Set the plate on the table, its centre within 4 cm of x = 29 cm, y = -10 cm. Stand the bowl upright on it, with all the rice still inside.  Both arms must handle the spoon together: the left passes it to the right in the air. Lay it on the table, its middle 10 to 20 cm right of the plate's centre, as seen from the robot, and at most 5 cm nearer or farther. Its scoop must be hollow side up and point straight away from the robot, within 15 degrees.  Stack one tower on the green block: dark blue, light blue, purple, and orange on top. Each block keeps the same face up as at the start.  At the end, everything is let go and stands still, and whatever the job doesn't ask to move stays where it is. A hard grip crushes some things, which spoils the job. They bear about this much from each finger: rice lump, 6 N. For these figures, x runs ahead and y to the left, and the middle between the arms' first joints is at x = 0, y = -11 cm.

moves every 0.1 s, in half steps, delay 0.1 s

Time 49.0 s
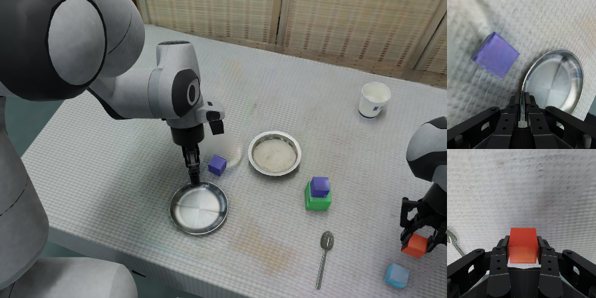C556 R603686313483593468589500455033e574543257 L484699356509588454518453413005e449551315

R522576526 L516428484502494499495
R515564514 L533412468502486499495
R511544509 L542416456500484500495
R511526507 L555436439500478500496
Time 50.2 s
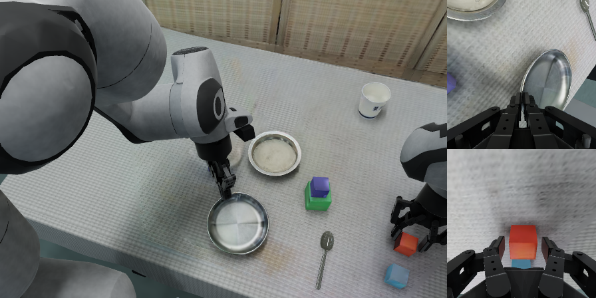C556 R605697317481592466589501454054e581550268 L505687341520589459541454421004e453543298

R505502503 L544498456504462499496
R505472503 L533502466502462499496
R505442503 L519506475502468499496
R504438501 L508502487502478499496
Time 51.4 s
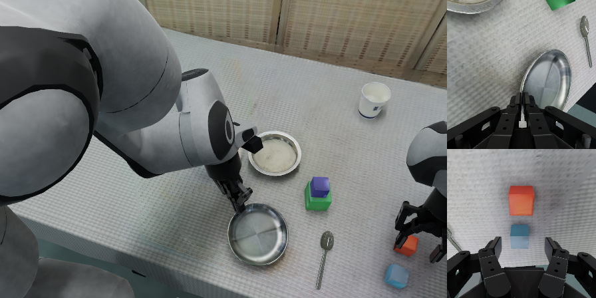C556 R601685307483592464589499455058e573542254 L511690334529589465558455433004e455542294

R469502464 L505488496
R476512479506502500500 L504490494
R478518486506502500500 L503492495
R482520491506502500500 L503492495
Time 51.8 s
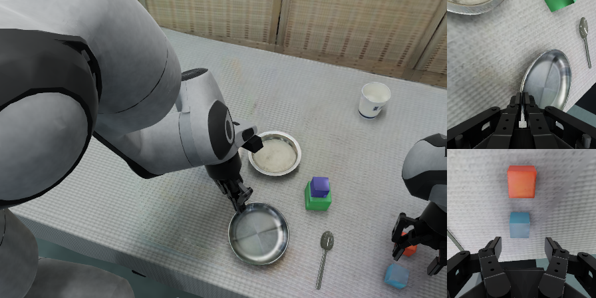C556 R598685301483592464589499455058e570541251 L511689334529589465559455433004e455542293

R483522493 L503492495
R484524495 L503492497
R484526495 L503492497
R486522496 L503492497
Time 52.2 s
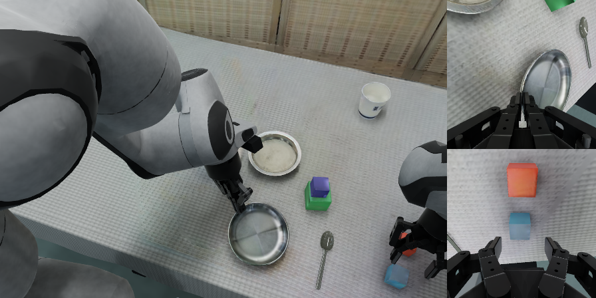C556 R597687300483592465589499455058e570541251 L511689334529589465559455433004e455542293

R487518498 L503492497
R487512500 L503492497
R487510500 L503494497
R487508500 L501494497
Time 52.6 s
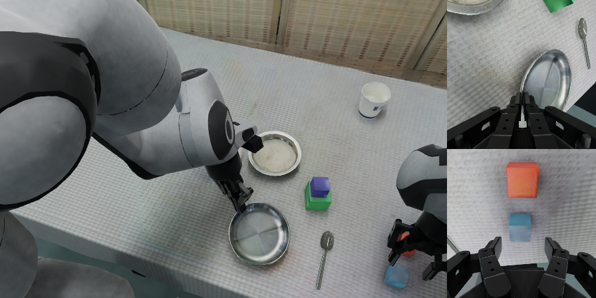C556 R597688300483592465589499455058e571541252 L512689334530589466559455433004e455542293

R487508500
R487508500
R487508500
R487508500
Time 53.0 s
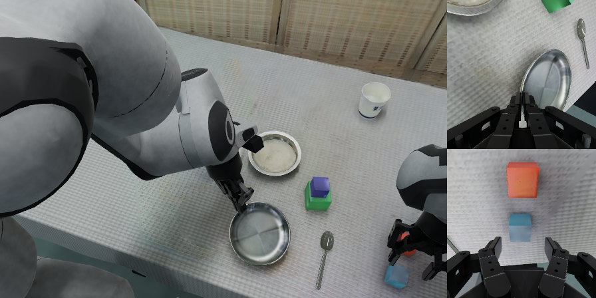C556 R597688300483592465589499454058e571541252 L512688334530589466559455433004e455542292

R489508499
R491506499
R494502500
hold
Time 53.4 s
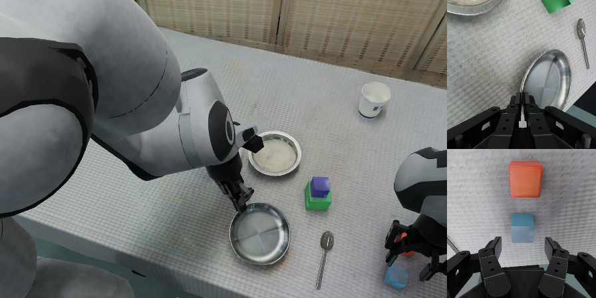C556 R596689300483593466589500454058e571541252 L512688334530589466559455433004e455542292

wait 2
R501520502 L501514502
R501542504 L503530503
R503556501 L506542504
R502564499 L509554508
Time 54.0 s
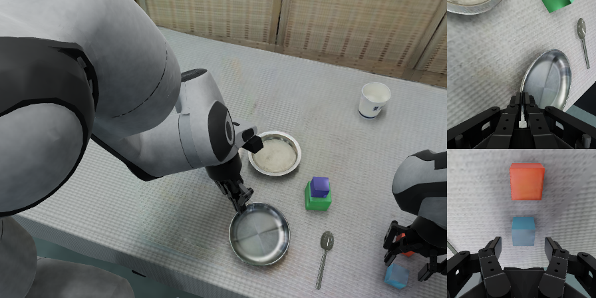C556 R596692301483593467589500454058e572542253 L511689334530589466559455433004e455542292

R502550499 L509556508
R504530499 L511554509
R507514502498498501460 L514540510
R510502505499498498460 L514532510
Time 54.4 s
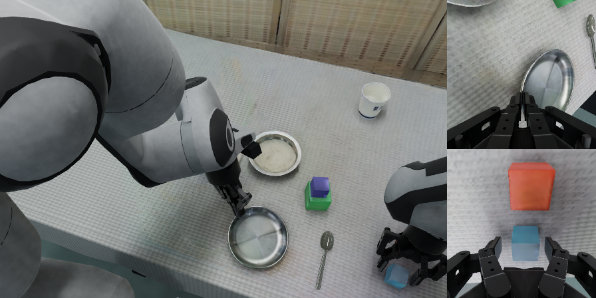C556 R595699300482593467589501454056e575544259 L511694334530589466559455433004e456543297

R511498507499498498460 L511526509
R511498507499498498460 L511524509
R510498505499498498465 L510522509
R510498505499498498468 L510522509
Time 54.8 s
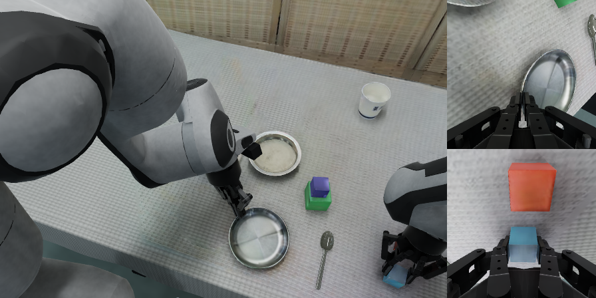C556 R595699300482593467589501454032e575544259 L511695334530589466559454433004e456544299

R510498505499498498468 L510522509
R510498505499498498468 L510522509
R510498505 L510522509
R510498505 L510520509
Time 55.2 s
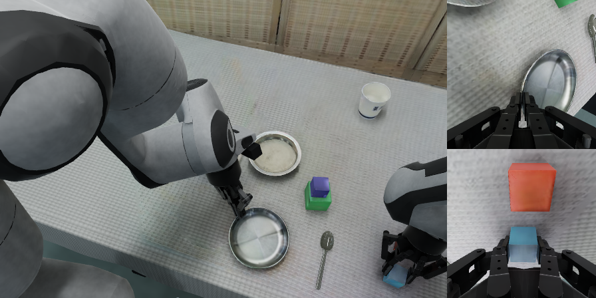C556 R595699300482593467589501454032e575544259 L512695334530589466559455433004e456544300

R510500503 L509516508
R508500499 L506510504
R506502498 L503504503500500500516
R505502496 L500498500500500500516
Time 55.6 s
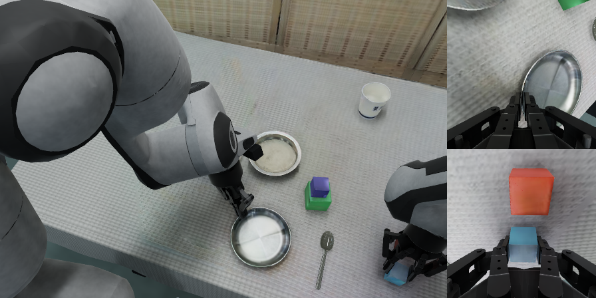C556 R595699301483593468589501454032e575544259 L513698335530589466559454433005e457546303

R503502497 L497494499501500502515
R503502497 L497490497500502500507
R503502497 L487466500
R503502497 L478446503
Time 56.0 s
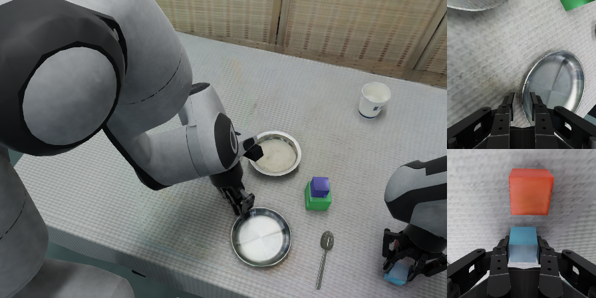C556 R595699301483593468589501454032e575544259 L513699335531589466559454434021e457546304

R499470503 L467420528506496506540
R494438508498498501490 L458398550512492511540
R477426527498492501490 L451406567517486518538
R460422545498488501490 L449422572516482522529
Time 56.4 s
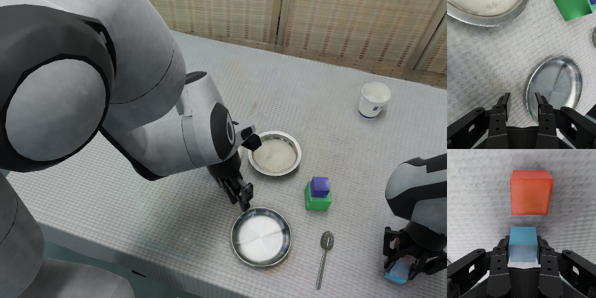C556 R596696302483593467589500455032e575544259 L511693341530591470561458433037e456544300

R443426557500484500490 L448444570515482525521
R446444548498488501490 L456462551511484520512
R442450547499488503490 L457470555511484520500
R443454549499488503490 L457472559514482523500
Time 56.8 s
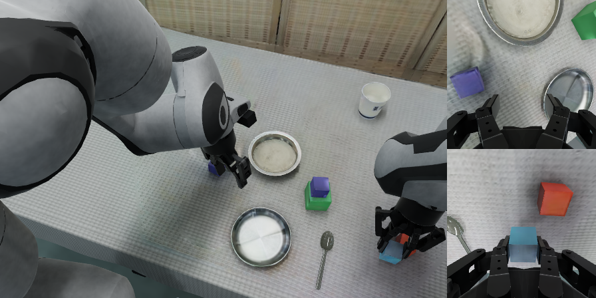C556 R590688310487593466593499462032e570542256 L507687353524595480569469435062e454542295

R439452557499486504490 L454470570515480525500
R446456548499490504490 L462474557511484521500
R445456548497490505490 L466486550511482521500
R441454552497490505490 L469500540511482521500
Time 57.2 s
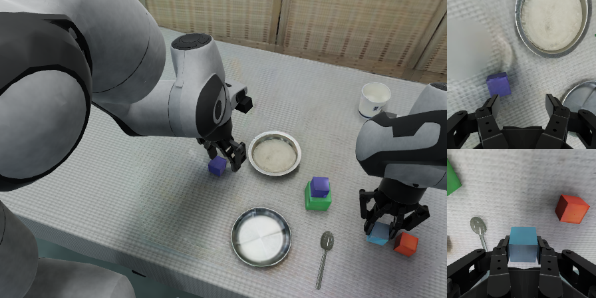C556 R583683319491593465595498470032e568542256 L502684362517598489576480438062e453542295

R436452560497488505490 L470512537513480525500
R443462551497490505490 L475510527509482520500
R441464552496490506490 L482514517508484518500
R440466554496488506490 L487514506508486516500
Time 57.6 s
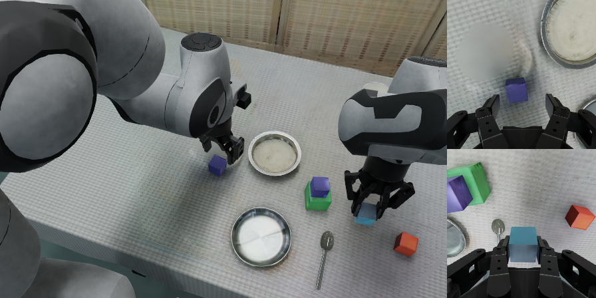C556 R576677327494594465597498477032e566542257 L499687368508600496582491443062e453543299

R438462561496486506490 L488518502508486516500
R448468551496490506490 L489512499506488513500
R448468553496488506490 L489502499504492511500
R452470550493488504490 L487494500503494508500
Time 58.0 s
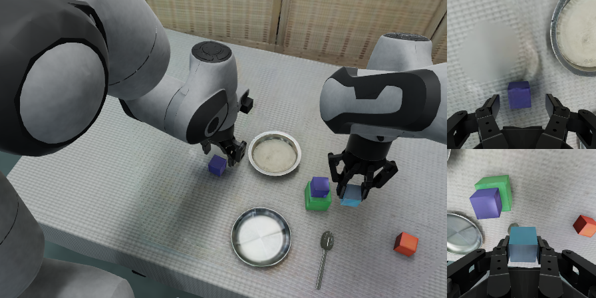C556 R569672336496594465599499484032e565543260 L500691368503600499585496447062e454545302

R453472550493488504490 L486488503503496508500
R458474544495490504490 L486486503502496506500
R466478537494490502490 L485486501502496506500
R478484522494494502490 L487486500502496506500
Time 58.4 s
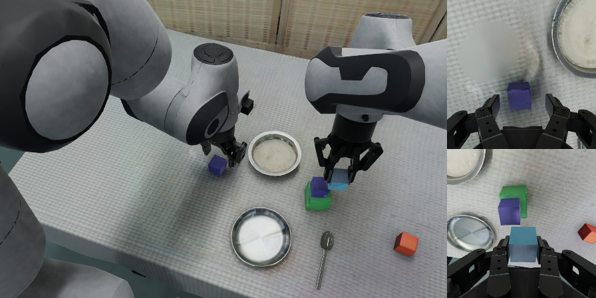C556 R562668343496593465599500489032e565545264 L500691369503600499585497448062e454545303

R486498515494496502490 L487486500502496506500
R491508510496496501490 L487486500502496506500
R491514505 L487486500502496506500
R489516506 L487486500502496506500
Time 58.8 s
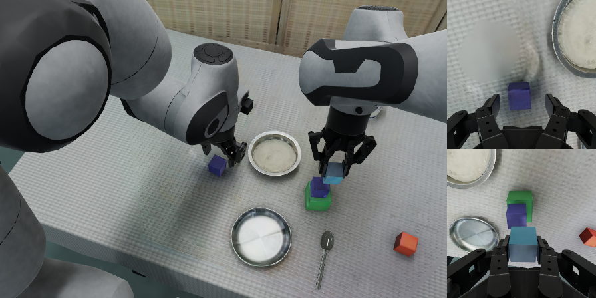C556 R560668346496593464600500491032e565546266 L500691369503600499585497448062e454545303

R488516508 L487486498502498506500
R489516510 L489486498
R489514512500496500490 L490486495
R491510510 L492488494
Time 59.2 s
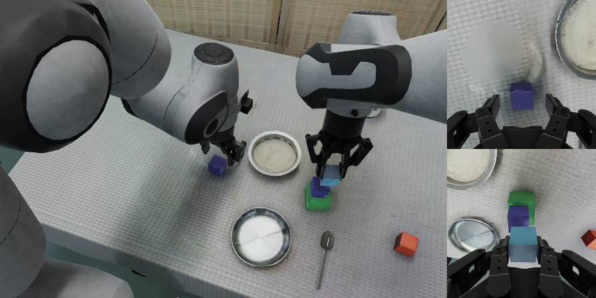C556 R560671346497593462600500492032e565547269 L499691369502600500586498449062e454545303

R492504509 L492488494
R494500508 L492488494
R496498506 L492488494
R496498506 L492488494
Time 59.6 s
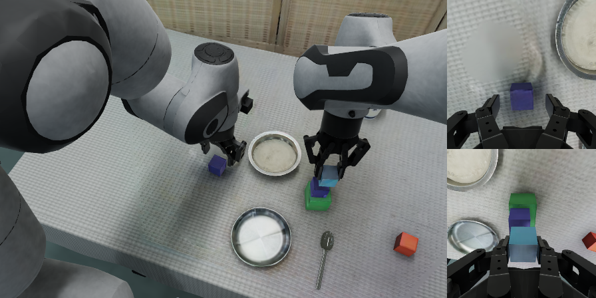C556 R559672346497593462600500493032e565548270 L499691369502600500586499449062e454545303

R496498506 L492488494
R496498506 L494492494
R496498506 L496496495
R495498504 L496500493
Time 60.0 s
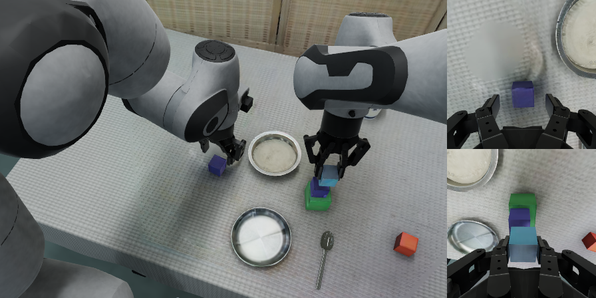C556 R559672346497593462600500493032e565548270 L498689369501600500586499449062e454545301

R495498504 L496502493
R497498503 L496502493
R497498503 L496502493
R497498503 L496502493
L496502495
L496500495
L497500497
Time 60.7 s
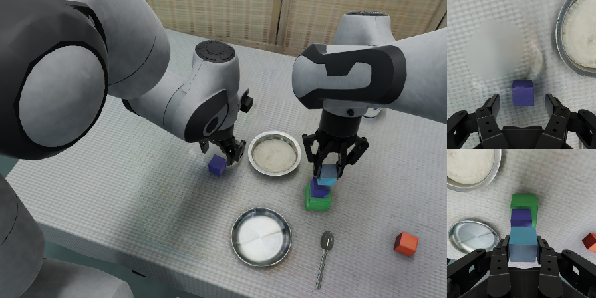C556 R558672347497593463600500493032e565548270 L498690369500600500586500449062e454544301

hold
hold
hold
hold
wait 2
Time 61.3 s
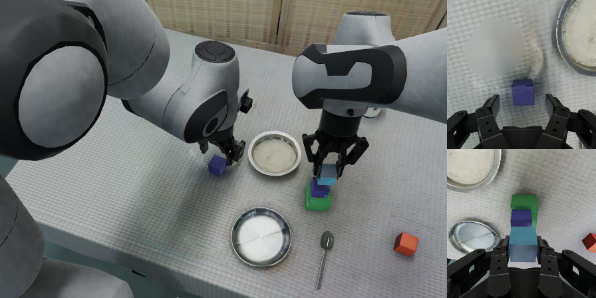C556 R558672347497593463600500493032e565548270 L498690369500600500586500449062e454544301

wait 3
R500512500 L502520499500496500500
R497524499 L504542499500492500500
R497532499 L506556500500492500500
R497536499 L510570503499494498500
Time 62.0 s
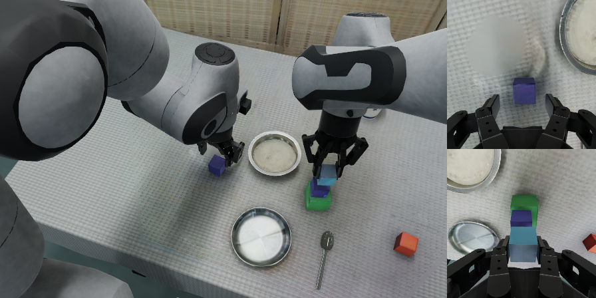C556 R558673347497593463600500493032e566548271 L497691368499600500587501450062e454545302

R499526496 L512558504
R499516496 L511544507
R499506496500500500526 L512528511501498496460
R499500496499500498526 L513518513501500497460
